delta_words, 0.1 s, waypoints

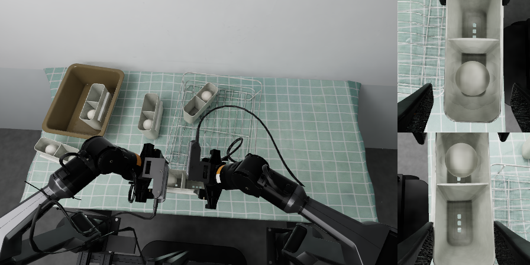R -1 692 157, -46 88 11, 10 -8 99, 52. L -103 688 167, 46 89 4, -8 9 -99, 73. Camera 908, 0 92 40, 100 0 0

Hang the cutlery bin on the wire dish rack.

R right 29 up 6 near 3 tipaway 0 close 16 L left 15 up 23 tipnear 1 tipleft 1 open 1
